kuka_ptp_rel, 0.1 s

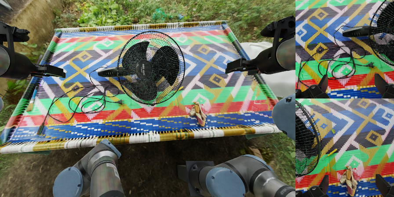R joints -73 -57 -111 -75 83 19, 396 -361 408, 46 0 -89, -6 -100 -4, 88. L joints -45 -53 -111 -85 71 42, 375 366 412, 48 0 -88, -1 -100 -1, 88. Camera 87 -5 754, 48 0 -88, 0 -100 0

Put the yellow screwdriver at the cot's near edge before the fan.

R: PTP_REL {A1 -1.35, A2 -5.13, A3 0.00, A4 3.25, A5 3.25, A6 4.07}
